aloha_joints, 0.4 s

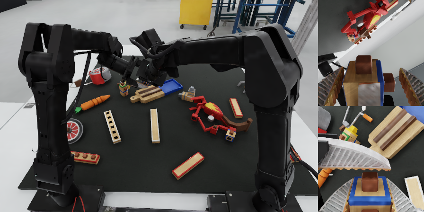R joints 48 112 93 -27 13 54, 393 74 196, 63 32 -71, -6 -89 -46, 31. L joints -9 118 97 -59 63 -63, 396 77 198, -5 -89 -45, 77 -32 55, 59. Camera -195 -3 566, 75 4 -66, 4 -100 -1
[-0.151, 2.060, 1.701, -1.022, 1.097, -1.105, 0.65, 0.840, 1.952, 1.622, -0.478, 0.234, 0.942, 0.34]

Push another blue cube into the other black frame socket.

[-0.086, 2.091, 1.796, -1.221, 1.103, -0.964, 0.65, 0.839, 1.949, 1.618, -0.492, 0.243, 0.945, 0.00]
